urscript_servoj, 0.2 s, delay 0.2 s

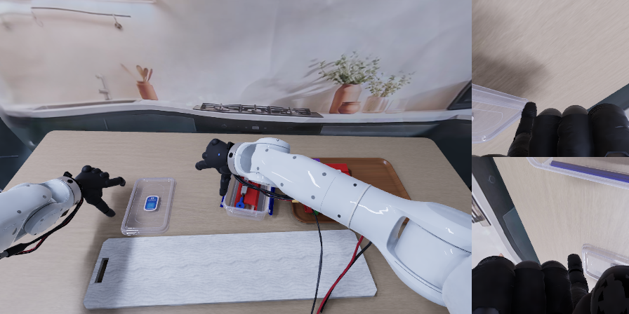R joints -34 -70 16 -67 -73 -16 8, 582 40 114, 7 8 -99, -73 -67 -10, 86, tips -38 -99 209, -31 -210 200, -10 -146 111, 0 -145 100, 18 -139 91. L joints 40 -32 -9 -66 42 -3 6, 545 392 37, 3 -26 -96, 100 -2 4, 87, tips -22 91 211, -12 200 208, -2 137 116, 12 137 103, 26 136 94. Camera 84 -9 698, 69 0 -72, -1 -100 0
servoj([-0.5910, -1.2295, 0.2817, -1.1649, -1.2705, -0.2722, 0.1432]) # right
rq_move(20) # right
set_thumb([-0.038, -0.099, 0.209]) # right
set_index([-0.031, -0.210, 0.200]) # right
set_middle([-0.010, -0.146, 0.111]) # right
set_ring([0.000, -0.145, 0.100]) # right
set_little([0.018, -0.139, 0.091]) # right
servoj([0.6961, -0.5641, -0.1495, -1.1454, 0.7335, -0.0579, 0.1037]) # left
rq_move(27) # left
set_thumb([-0.022, 0.091, 0.211]) # left
set_index([-0.012, 0.200, 0.208]) # left
set_middle([-0.002, 0.137, 0.116]) # left
set_ring([0.012, 0.137, 0.103]) # left
set_little([0.026, 0.136, 0.094]) # left

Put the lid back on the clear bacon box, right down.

servoj([-0.7038, -1.3836, 0.3454, -1.1209, -1.2143, -0.0062, 0.3067]) # right
rq_move(12) # right
set_thumb([-0.038, -0.100, 0.209]) # right
rq_move(22) # left
set_thumb([-0.021, 0.091, 0.211]) # left
set_index([-0.011, 0.199, 0.208]) # left
